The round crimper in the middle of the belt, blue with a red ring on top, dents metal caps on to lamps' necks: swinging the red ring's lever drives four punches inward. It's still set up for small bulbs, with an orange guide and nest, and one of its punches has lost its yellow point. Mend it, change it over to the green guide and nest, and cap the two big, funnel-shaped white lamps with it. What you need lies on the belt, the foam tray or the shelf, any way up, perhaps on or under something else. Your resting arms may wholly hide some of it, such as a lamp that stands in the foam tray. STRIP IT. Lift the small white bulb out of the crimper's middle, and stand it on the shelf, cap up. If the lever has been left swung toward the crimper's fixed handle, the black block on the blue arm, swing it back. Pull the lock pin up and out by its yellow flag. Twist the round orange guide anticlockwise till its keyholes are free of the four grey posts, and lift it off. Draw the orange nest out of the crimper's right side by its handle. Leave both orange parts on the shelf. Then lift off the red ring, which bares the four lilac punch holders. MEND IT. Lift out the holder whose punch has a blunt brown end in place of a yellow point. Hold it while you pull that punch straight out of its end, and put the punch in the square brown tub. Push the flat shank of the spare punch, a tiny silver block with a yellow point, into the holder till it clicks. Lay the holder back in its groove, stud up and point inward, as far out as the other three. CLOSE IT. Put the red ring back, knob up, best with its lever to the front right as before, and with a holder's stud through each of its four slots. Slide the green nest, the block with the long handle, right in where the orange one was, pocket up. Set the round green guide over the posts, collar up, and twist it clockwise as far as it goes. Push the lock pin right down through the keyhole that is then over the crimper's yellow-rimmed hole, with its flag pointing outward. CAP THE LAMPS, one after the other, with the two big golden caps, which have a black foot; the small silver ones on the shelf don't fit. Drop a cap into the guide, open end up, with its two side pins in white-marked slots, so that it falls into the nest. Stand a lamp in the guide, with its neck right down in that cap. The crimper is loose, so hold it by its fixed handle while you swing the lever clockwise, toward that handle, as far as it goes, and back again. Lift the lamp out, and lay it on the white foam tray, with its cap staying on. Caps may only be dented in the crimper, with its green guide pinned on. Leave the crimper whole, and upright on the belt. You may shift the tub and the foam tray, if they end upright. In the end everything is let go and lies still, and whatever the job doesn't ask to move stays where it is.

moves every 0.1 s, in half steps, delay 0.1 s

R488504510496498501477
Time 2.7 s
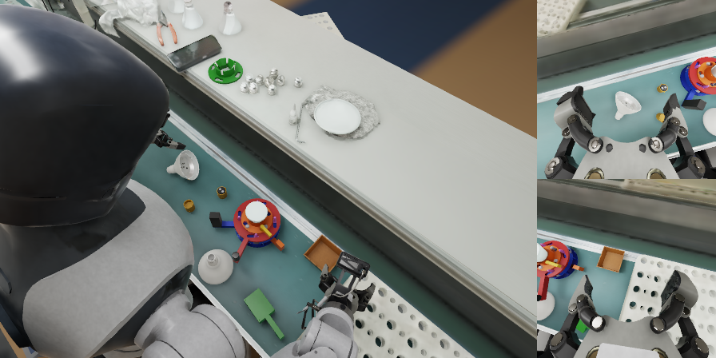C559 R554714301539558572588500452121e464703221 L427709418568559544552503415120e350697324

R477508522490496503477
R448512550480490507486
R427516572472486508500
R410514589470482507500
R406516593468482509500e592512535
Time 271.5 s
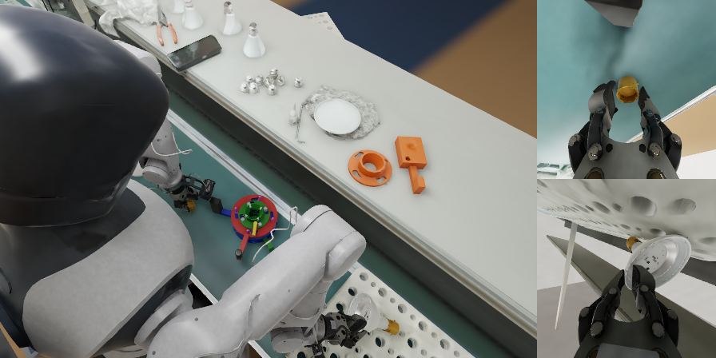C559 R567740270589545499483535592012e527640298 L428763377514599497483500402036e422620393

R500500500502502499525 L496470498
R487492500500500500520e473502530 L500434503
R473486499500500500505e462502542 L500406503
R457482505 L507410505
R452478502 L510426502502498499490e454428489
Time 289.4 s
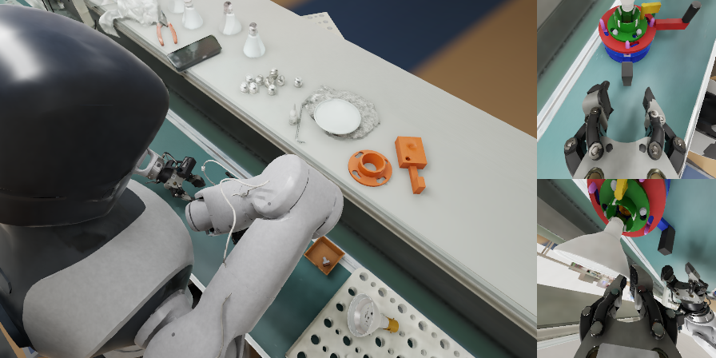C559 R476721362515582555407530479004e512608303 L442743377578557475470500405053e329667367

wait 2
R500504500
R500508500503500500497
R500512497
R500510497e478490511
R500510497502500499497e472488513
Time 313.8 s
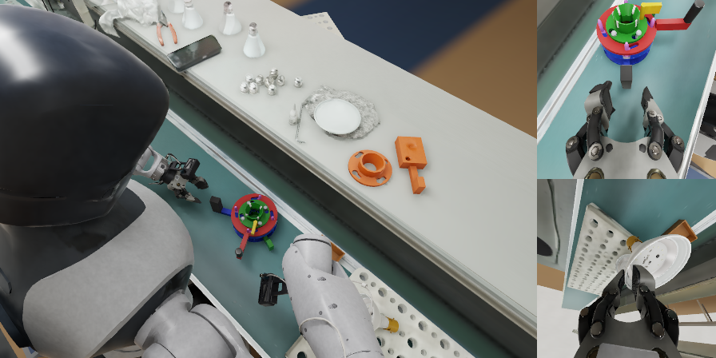C559 R532709282515599494510504599012e528607220 L445744377578558475470501405047e331670366

R605484348473498486490e427424488
R589490370478498490490
R578502387476492487490
R573512394472488482490e497454574
R548532420469480479490e530474595
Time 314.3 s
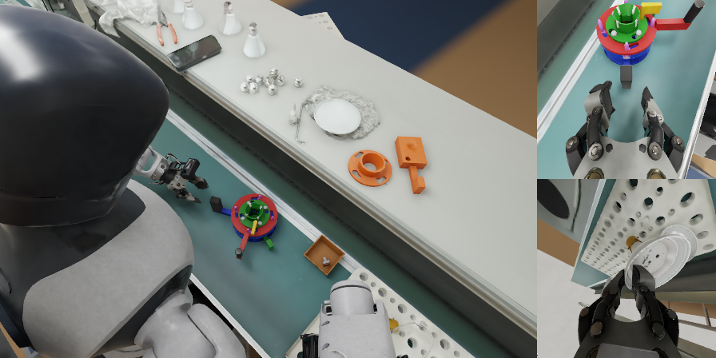C559 R555709250528593476504524597012e516591220 L445744377578558475470501405047e331670366

R536540431460474474490
R504558465465472477490
R493568485469470479490e586582568
R483570496473470484490e582590585
R488562492469470482490
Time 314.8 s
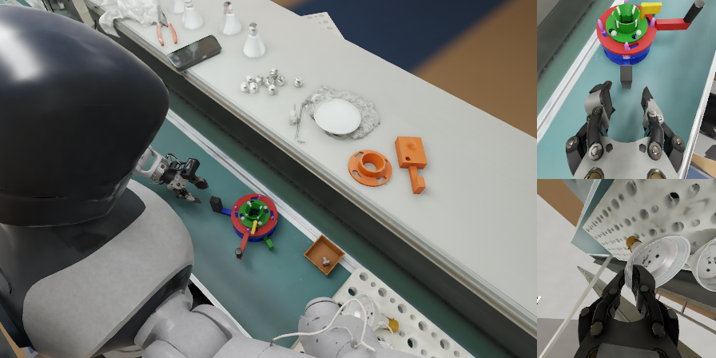C559 R564719240558572462492551586012e530599237 L445744377578558475470501405047e331670366

R489552493474478485490
R488546492481484490490e534578584
R493530495486488493490e518546592
R500516500488488495490
R502508499496494498490
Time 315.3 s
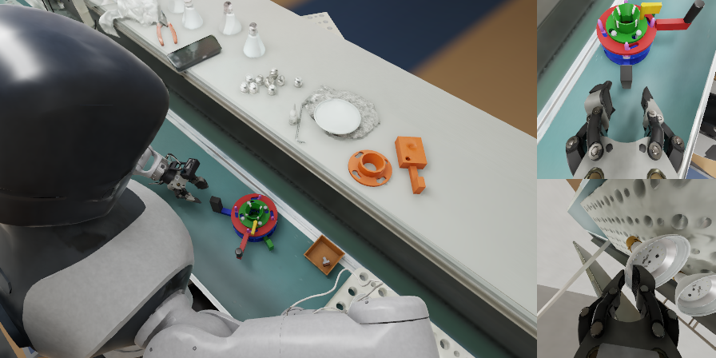C559 R562729239572557462486566573012e541618254 L445744377578558475470501405047e331670366

R500504497e498502520
Re498498520
hold
hold
hold
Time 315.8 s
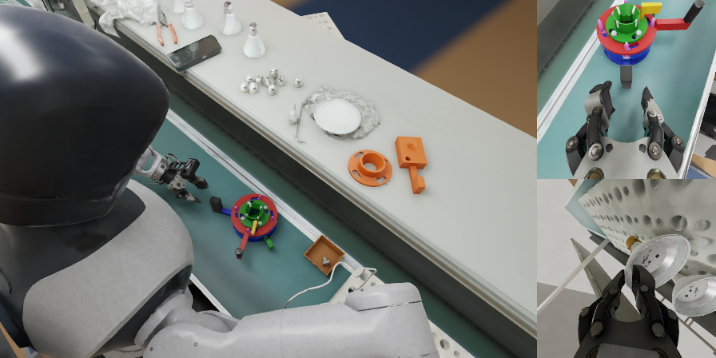C559 R562730239573557463485567573012e541620259 L445744377578558475470501405047e331670366

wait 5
R500508500
R500516500
R498524501e499524548
R498528501502502499490e496528561
R501520504
R498516504
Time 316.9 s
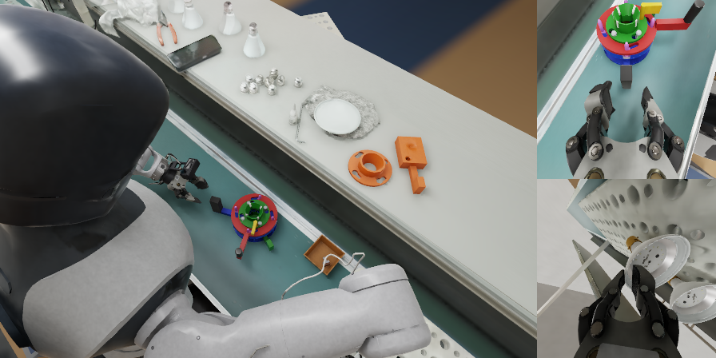C559 R562734239573557462486567573012e541624266 L445744377578558475470501405047e331670366

R500510503e497510521
R500504503e496504519
hold
hold
hold
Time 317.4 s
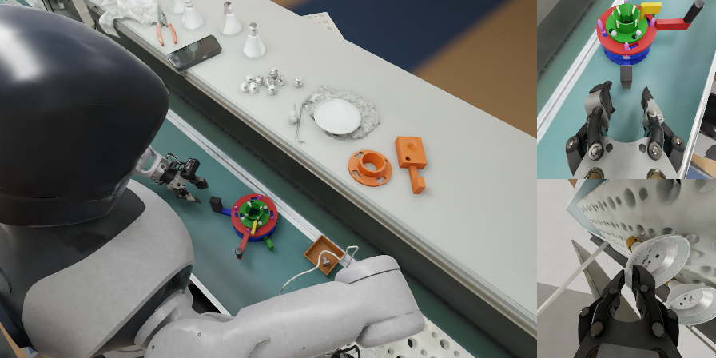C559 R562736239573557462486567573012e541625269 L445744377578558475470501405047e331670366

hold
R500486506502500499540
R498474510502500499540
R496450519500500500531
R492430528500500500511e468422530
R495434531e463424534
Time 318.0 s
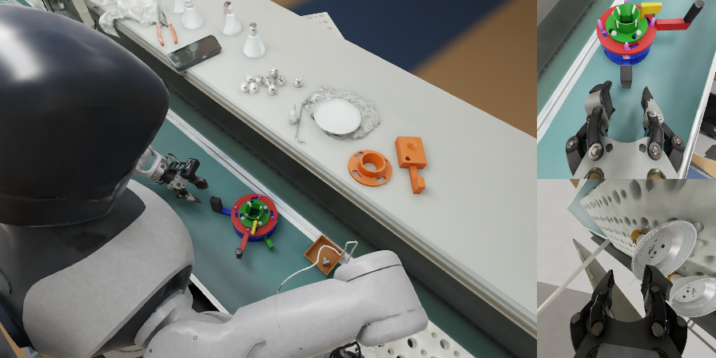C559 R561729241573557461487567573049e539619269 L445744377578558475470501405047e331670366

R500442528
R499460517
R499474511
R498490504e489486512
Re492494512
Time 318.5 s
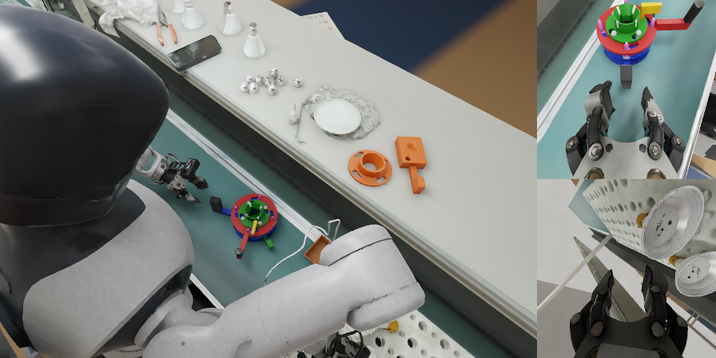C559 R560719246573556462487567573050e533607273 L445744377578558475470501405047e331670366

hold
hold
hold
hold
hold
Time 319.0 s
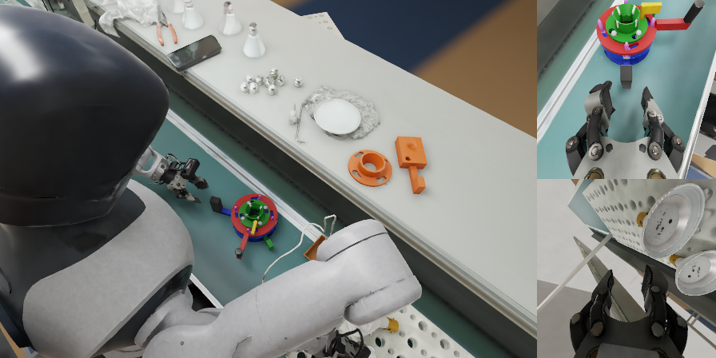C559 R560718246574556462487567573050e532607275 L445744377578558475470501405047e331670366

hold
hold
hold
hold
hold
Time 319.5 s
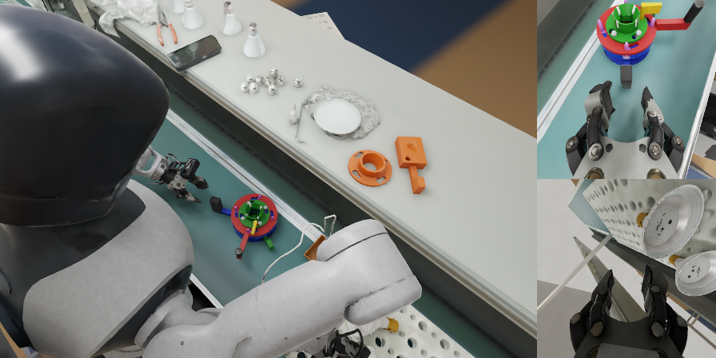C559 R560718246573556462487567573050e532607275 L445744377578558475470501405047e331670366

hold
hold
hold
hold
hold
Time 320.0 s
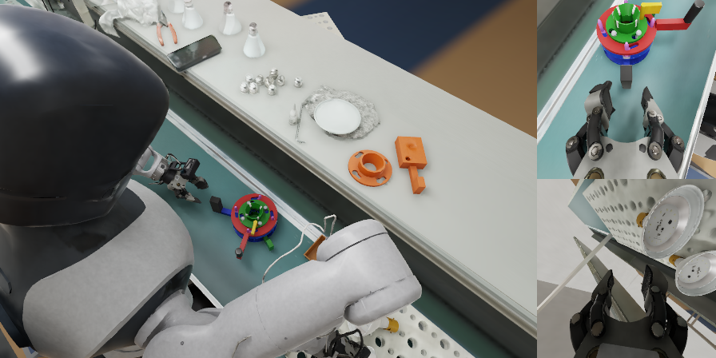C559 R560718246573556462487567573050e532607275 L445744377578558475470501405047e331670366

done
